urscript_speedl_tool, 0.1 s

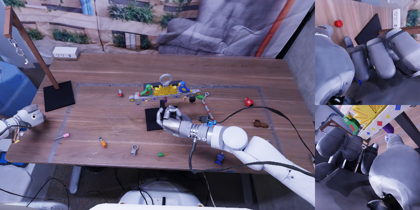R 33 663 453, -28 3 96, 96 0 28, 25, tips -49 -147 239, -45 -178 238, -19 -135 143, 4 -133 146, 21 -137 140. L -604 850 516, -64 56 53, 64 -2 77, 29, tips -81 147 216, -80 184 217, -35 141 113, -14 141 110, 7 145 107. Camera 881, 0 81 58, 100 0 0

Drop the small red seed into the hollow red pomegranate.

speedl(in_tool([0.000, 0.000, 0.000, 0.00, 0.00, 0.00]), a=5) # right
rq_move(182) # right
set_thumb([0.000, 0.000, 0.000]) # right
set_index([0.000, 0.000, 0.000]) # right
set_middle([0.000, 0.000, 0.000]) # right
set_ring([0.000, 0.000, 0.000]) # right
set_little([0.000, 0.000, 0.000]) # right
speedl(in_tool([0.000, 0.000, 0.000, 0.00, 0.00, 0.00]), a=5) # left
rq_move(170) # left
set_thumb([0.000, 0.000, 0.000]) # left
set_index([0.000, 0.000, 0.000]) # left
set_middle([0.000, 0.000, 0.000]) # left
set_ring([0.000, 0.000, 0.000]) # left
set_little([0.000, 0.000, 0.000]) # left
